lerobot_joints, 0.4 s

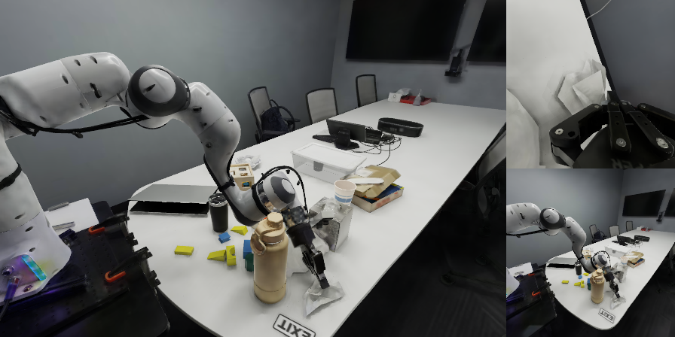R joints -2 75 -28 -79 -45 140 -126, 571 -409 51, -18 -78 -60, -36 -52 78, 0. Camera 125 -645 640, 57 69 -44, 76 -65 -2
{"j1.pos": -1.6, "j2.pos": 74.8, "j3.pos": -28.0, "j4.pos": -79.3, "j5.pos": -45.1, "j6.pos": 140.2, "j7.pos": -126.2, "grip.pos": 0}

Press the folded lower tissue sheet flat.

{"j1.pos": -2.4, "j2.pos": 77.3, "j3.pos": -27.4, "j4.pos": -76.0, "j5.pos": -44.1, "j6.pos": 139.1, "j7.pos": -126.7, "grip.pos": 0}
